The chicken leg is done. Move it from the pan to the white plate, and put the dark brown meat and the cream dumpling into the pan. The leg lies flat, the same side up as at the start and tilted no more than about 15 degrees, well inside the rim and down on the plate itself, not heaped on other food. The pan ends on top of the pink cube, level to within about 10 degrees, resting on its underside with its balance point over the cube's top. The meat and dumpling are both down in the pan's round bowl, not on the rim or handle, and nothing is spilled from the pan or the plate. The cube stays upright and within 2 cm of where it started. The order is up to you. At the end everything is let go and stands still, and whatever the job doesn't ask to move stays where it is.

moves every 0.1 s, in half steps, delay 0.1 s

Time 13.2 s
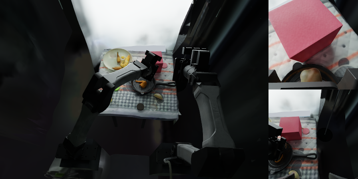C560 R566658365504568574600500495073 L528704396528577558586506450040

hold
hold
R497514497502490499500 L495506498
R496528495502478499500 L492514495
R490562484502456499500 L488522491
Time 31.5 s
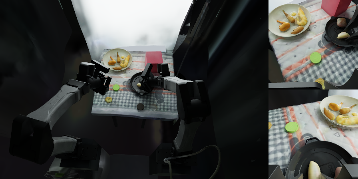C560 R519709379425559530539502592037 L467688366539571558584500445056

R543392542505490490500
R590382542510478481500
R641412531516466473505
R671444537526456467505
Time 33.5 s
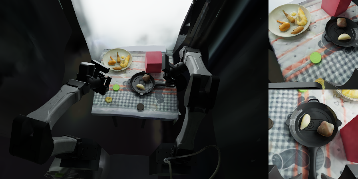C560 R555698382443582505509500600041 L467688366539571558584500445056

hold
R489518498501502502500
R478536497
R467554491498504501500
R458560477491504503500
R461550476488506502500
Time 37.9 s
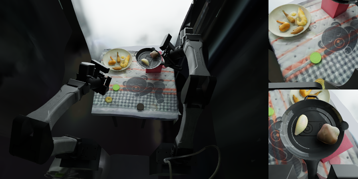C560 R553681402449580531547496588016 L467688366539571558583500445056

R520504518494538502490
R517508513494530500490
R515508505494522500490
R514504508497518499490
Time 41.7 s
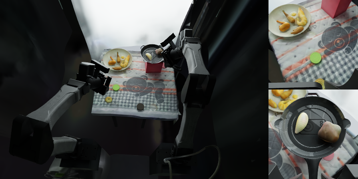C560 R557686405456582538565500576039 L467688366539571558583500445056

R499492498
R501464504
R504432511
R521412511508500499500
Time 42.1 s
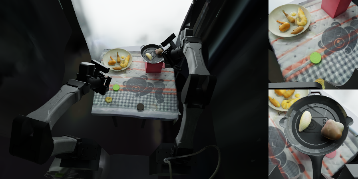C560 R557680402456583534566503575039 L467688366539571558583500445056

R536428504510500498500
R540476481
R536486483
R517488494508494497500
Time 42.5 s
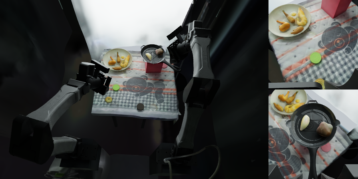C560 R563671400457582537568502573039 L467688366539571558583500445056

R502490495506492498500
R494496502506492500500
R495504504504494499500
R496504506504494499500
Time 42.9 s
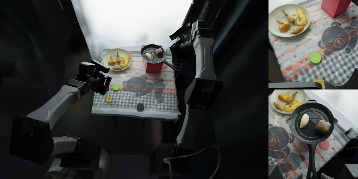C560 R564669398457582538567501574039 L467688366539571558583500445056

R496502508504494499500
R496500508504494499500
R496500508
R498500507
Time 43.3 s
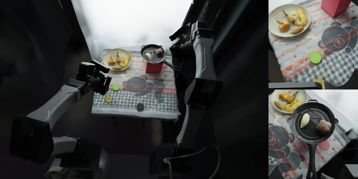C560 R564670399457582538566500575039 L467688366539571558583500445056

R498500505
R498500505
R498502505
R499502504
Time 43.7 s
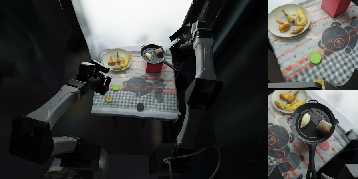C560 R564669399457582538565500576039 L467688366539571558583500445056

hold
hold
hold
hold
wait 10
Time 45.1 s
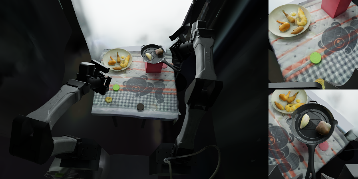C560 R564669399457581538565499576039 L467688366539571558583500445056

hold
hold
hold
hold
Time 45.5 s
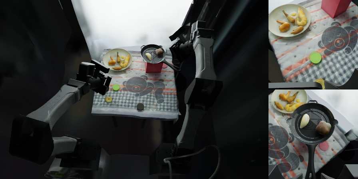C560 R564670399457581538565499576039 L467688366539571558583500445056

done
